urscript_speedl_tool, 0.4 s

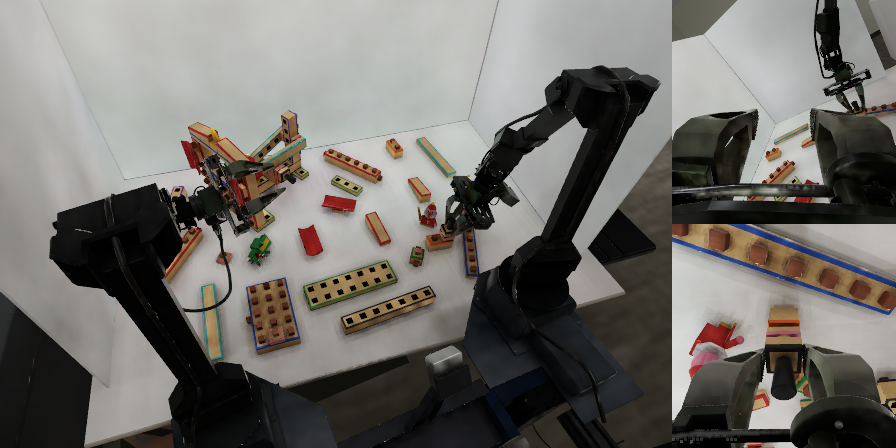R 287 755 630, -26 97 -4, 19 2 -98, 31. L -120 496 531, 88 -2 48, 41 55 -72, 43. Camera 828, -1 76 65, 100 1 0

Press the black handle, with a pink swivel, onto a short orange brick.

speedl(in_tool([0.006, 0.005, 0.022, -0.04, -0.01, 0.03]), a=5) # right
rq_move(255) # right
speedl(in_tool([0.000, 0.000, 0.000, 0.00, 0.00, 0.00]), a=5) # left
rq_move(92) # left
